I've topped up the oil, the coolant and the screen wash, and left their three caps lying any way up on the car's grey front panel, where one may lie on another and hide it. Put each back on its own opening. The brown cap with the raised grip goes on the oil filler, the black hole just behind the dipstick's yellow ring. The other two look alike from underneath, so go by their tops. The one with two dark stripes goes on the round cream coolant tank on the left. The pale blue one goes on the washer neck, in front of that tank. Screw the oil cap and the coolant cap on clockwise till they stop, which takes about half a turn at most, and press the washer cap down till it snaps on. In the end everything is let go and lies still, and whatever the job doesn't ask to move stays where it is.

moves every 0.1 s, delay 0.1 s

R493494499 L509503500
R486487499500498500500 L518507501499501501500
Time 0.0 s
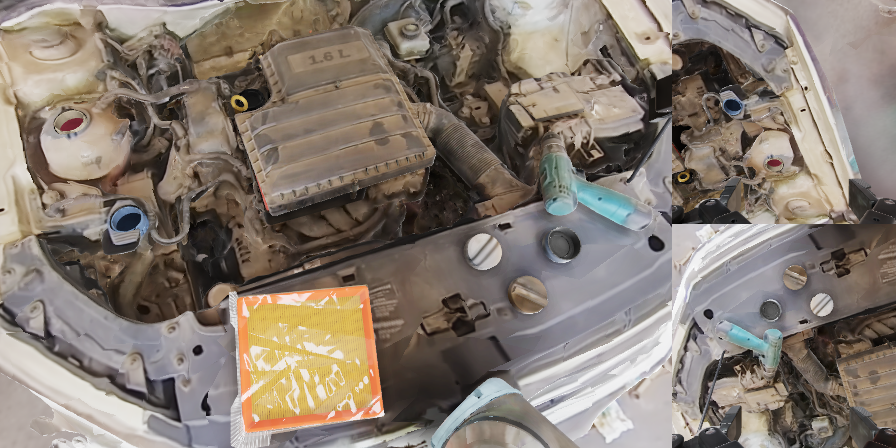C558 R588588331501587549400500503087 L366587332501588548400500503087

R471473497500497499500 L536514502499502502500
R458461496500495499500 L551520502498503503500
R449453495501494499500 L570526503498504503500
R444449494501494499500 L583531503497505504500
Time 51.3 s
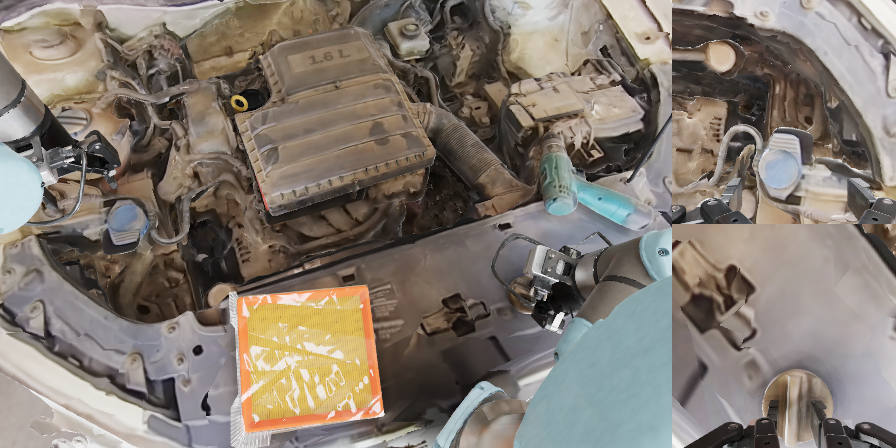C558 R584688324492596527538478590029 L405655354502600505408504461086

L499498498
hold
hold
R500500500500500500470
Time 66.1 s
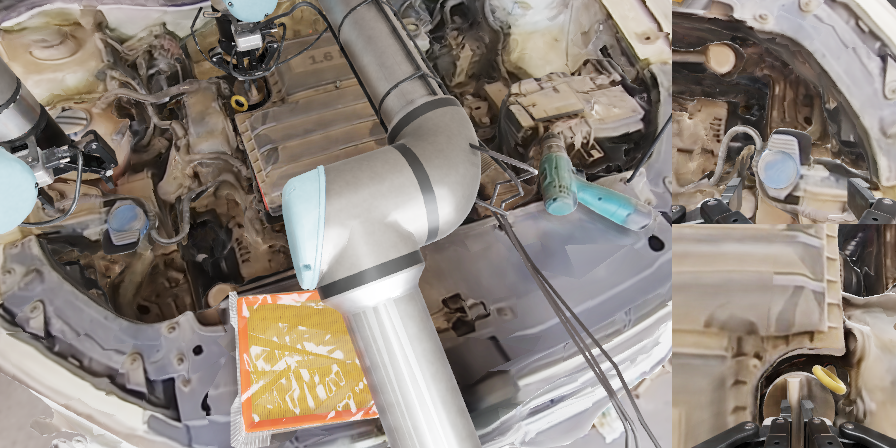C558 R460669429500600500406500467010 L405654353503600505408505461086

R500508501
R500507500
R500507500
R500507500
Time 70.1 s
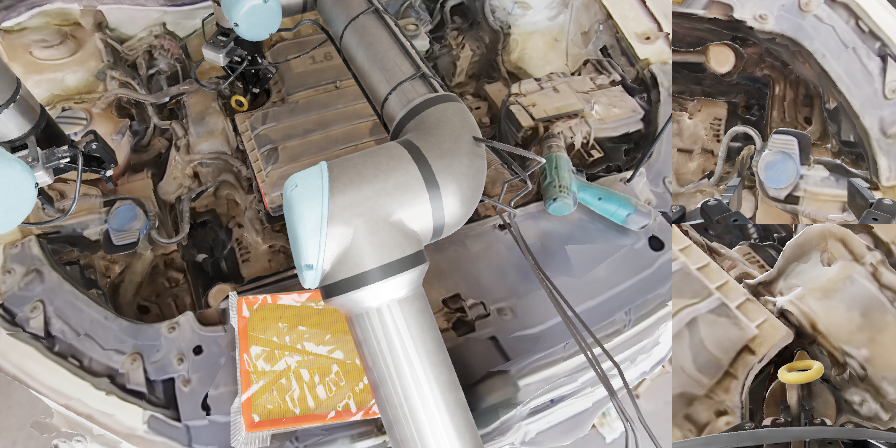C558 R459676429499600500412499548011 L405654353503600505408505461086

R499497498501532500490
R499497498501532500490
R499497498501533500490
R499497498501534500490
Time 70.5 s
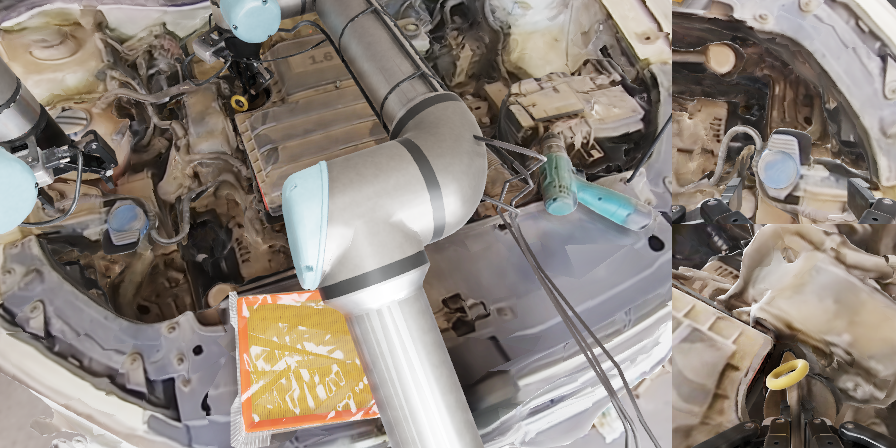C558 R459676429499600501428499569011 L405654353503600505408505461086

R499497499501533499490
R499498499501533499490
R499499499500529499490
R499499500498523498490
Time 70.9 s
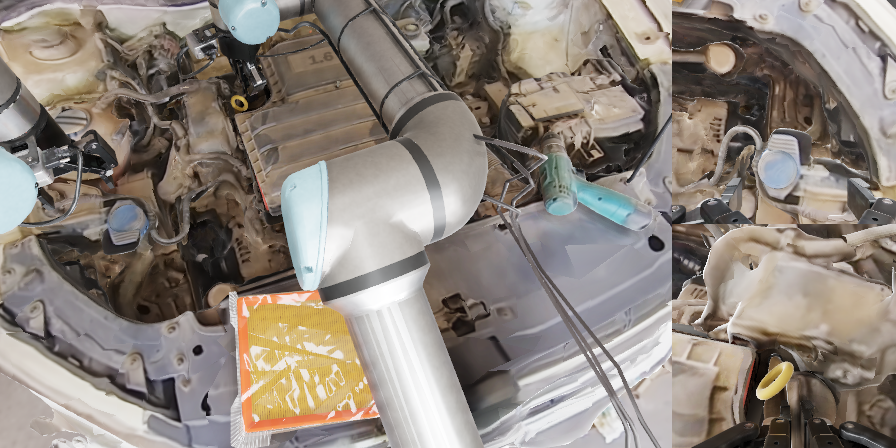C558 R459676428500600501450499587011 L405654353503600505408505461086

R499500500497517497490
R499501501496514497490
R499501501497513497490
R498501500499512499490
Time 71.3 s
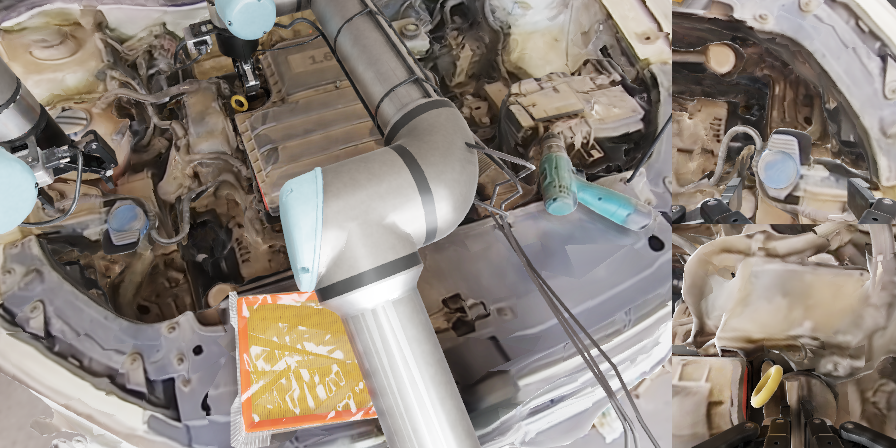C558 R459676428502600499465502594011 L405654353503600505408505461086

R500500500500500500490
R500500500500500500490
R500499499
R501498499
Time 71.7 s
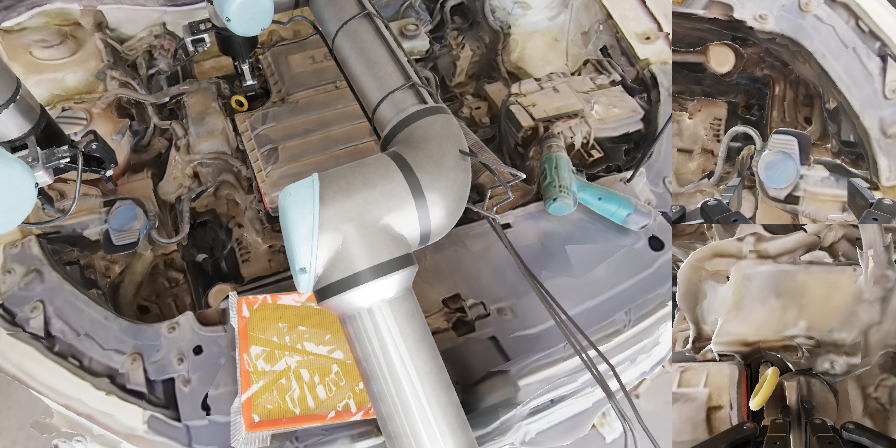C558 R459676428503600498469503595012 L405654353503600505408505461086

R501498498
R501497498
R501496498
R501495499
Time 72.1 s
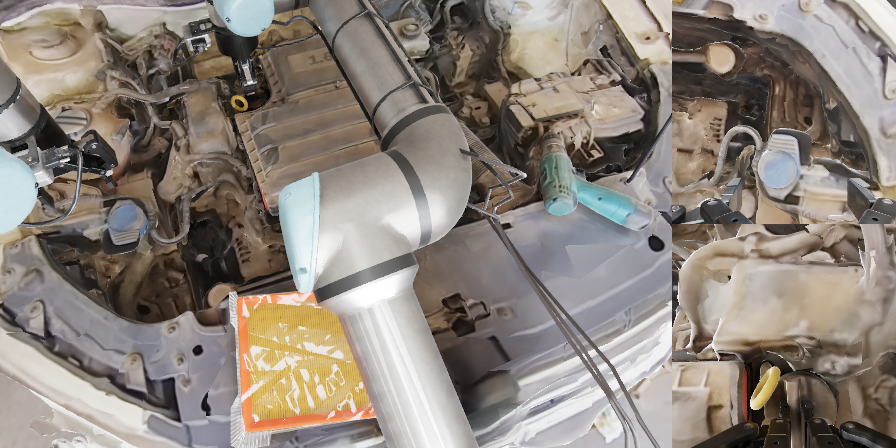C558 R459676428503600498469503595011 L405654353503600505408505461086

R500495500
R500495501
R500495502
R499495503
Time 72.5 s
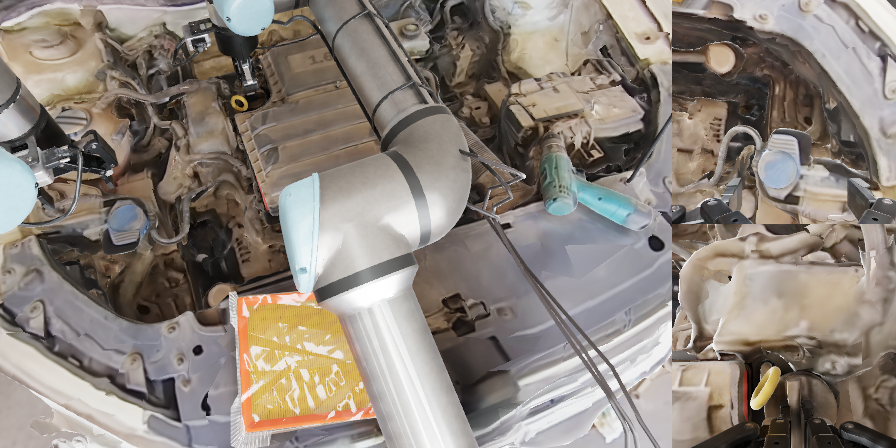C558 R459676428503600497469503595011 L405654353503600505408505461086

R499495504
R498495505
R498495505
R498495504502505500490
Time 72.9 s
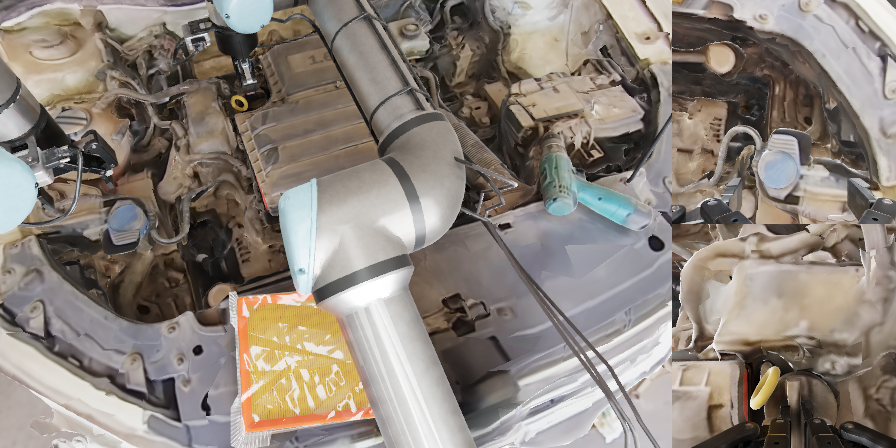C558 R459676428503600496469505595011 L405654353503600505408505461086

R498496504502510501490
R498497502502515501490
R498497501501516501490
R498497500499518502490
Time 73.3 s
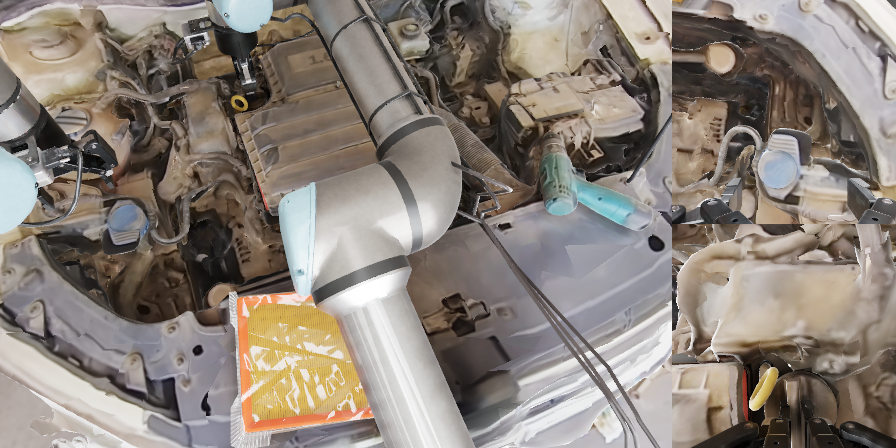C558 R459676428503600496471505596011 L405654353503600505408505461086

R498497500497522501490
R498497500496519501490
R500500500500500500490
R500500500500500500490
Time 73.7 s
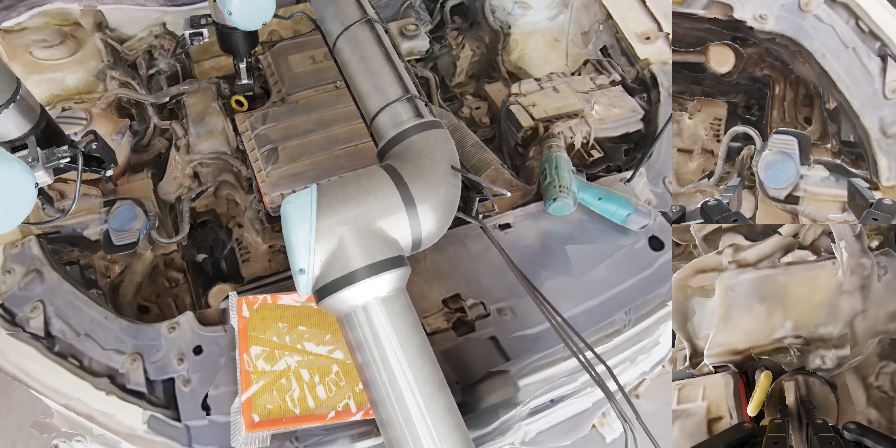C558 R459676428501600494487506599014 L405654353503600505408505461086

hold
hold
R500500500500500500514
R500500500500500500512
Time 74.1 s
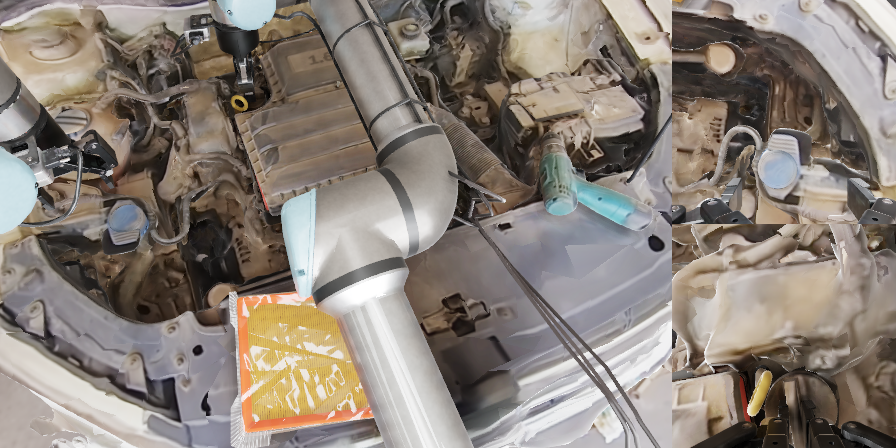C558 R459676428501600494485506599013 L405654353503600505408505461086

R500500500500500500512
R500500500500500500512
R500500500500500500511
hold
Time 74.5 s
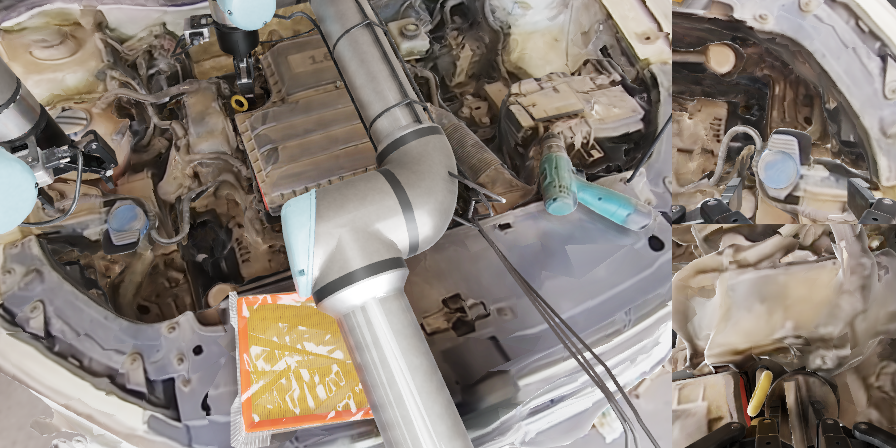C558 R459676428502600494485506599026 L405654353503600505408505461086

hold
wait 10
R500492501502500501509
R499484501503500501509
R500472500505500503524
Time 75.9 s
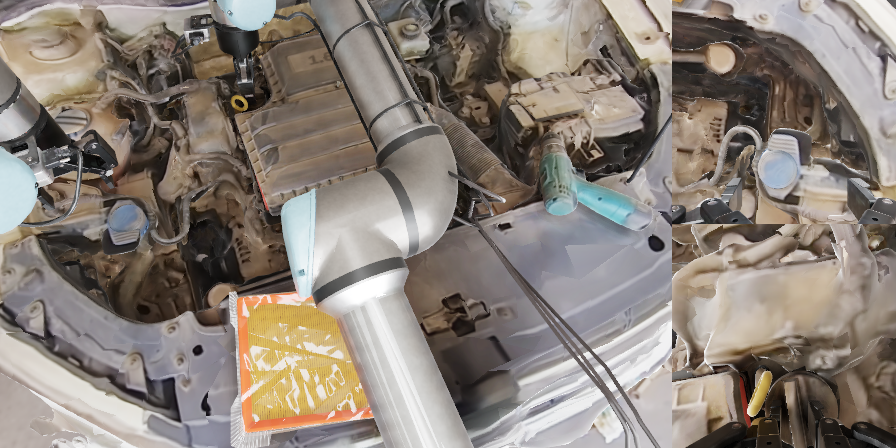C558 R459676428501600494485506599025 L405654353503600505408505461086

R502462498507500504524
R506457490510500506536
R510453483512500507531
R513453478513500508539
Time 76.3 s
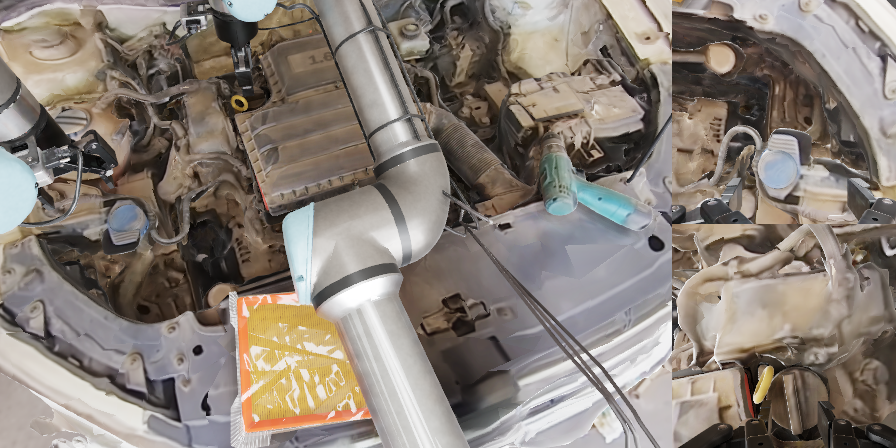C558 R459667428499600500485500599045 L405654353503600505408505461086

R515453474513500508531
R513460476512500507531
R512467479510500506522
R508478486507500505515
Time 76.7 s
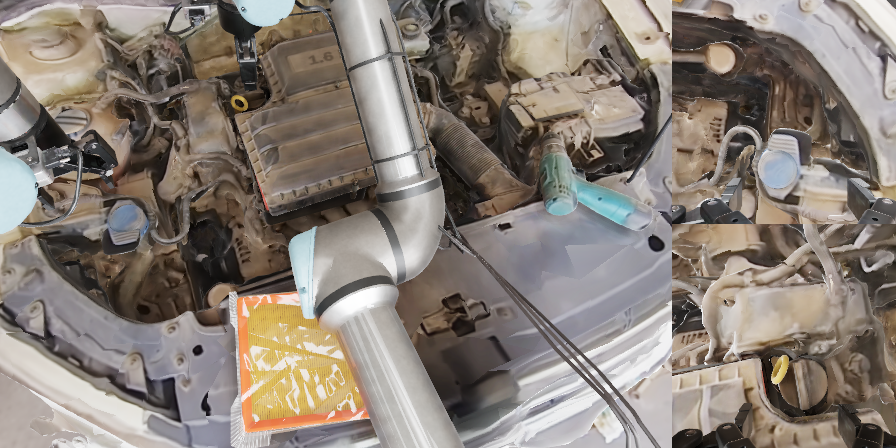C558 R461656423492599511485488598076 L405654353503600505408505461086

R505487491504500503507
R503493495
R502497497
R501498498
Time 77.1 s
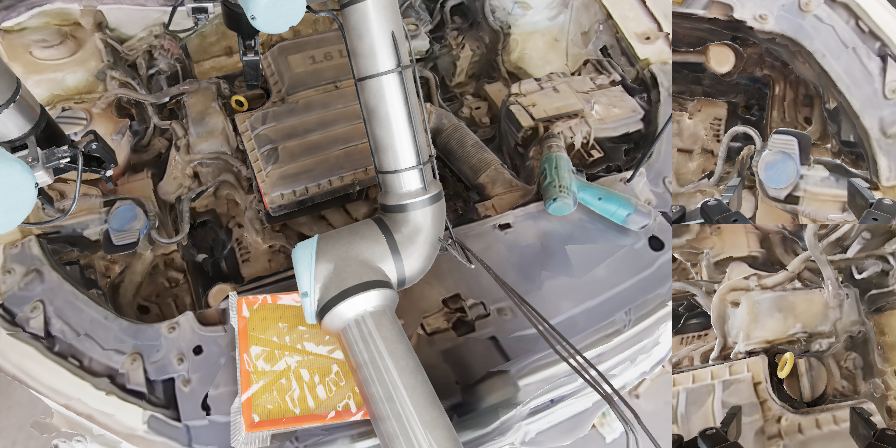C558 R463652421490598515486484598087 L405654353503600505408505461086

hold
hold
hold
hold
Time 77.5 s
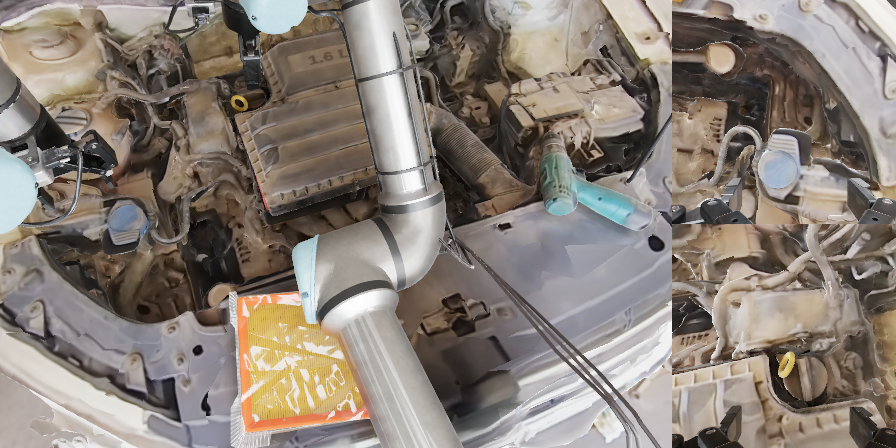C558 R463652420489598515486483598087 L405654353503600505408505461086

hold
hold
hold
hold
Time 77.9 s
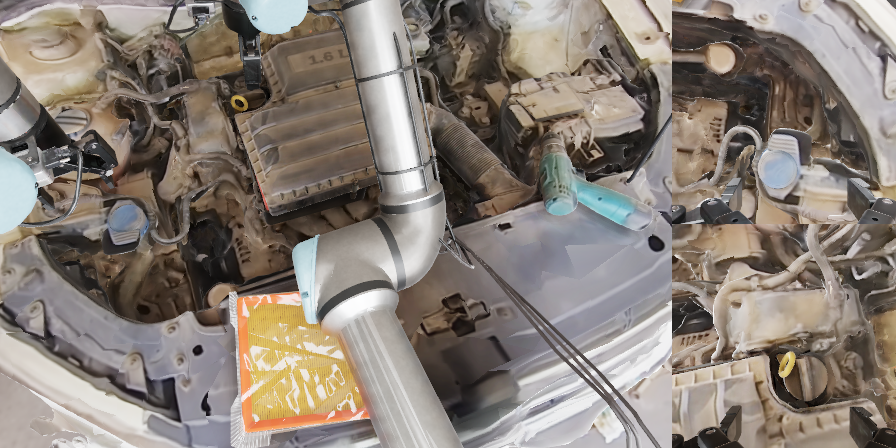C558 R463652420489598515486483598087 L405654353503600505408505461086

hold
hold
hold
hold
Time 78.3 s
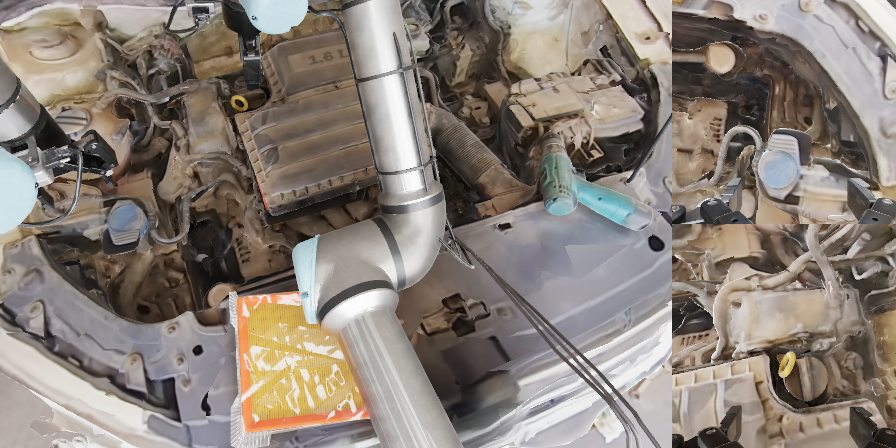C558 R463652420489598515486483598087 L405654353503600505408505461086

hold
hold
hold
hold
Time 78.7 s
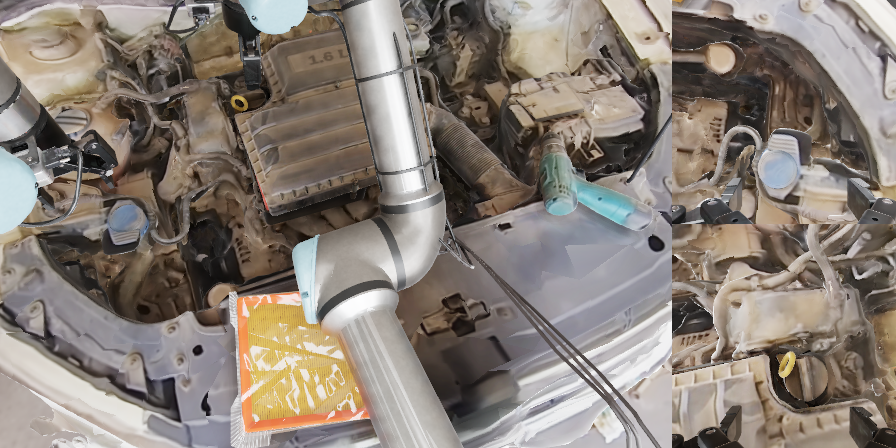C558 R463652420489598515486484598087 L405654353503600505408505461086

done
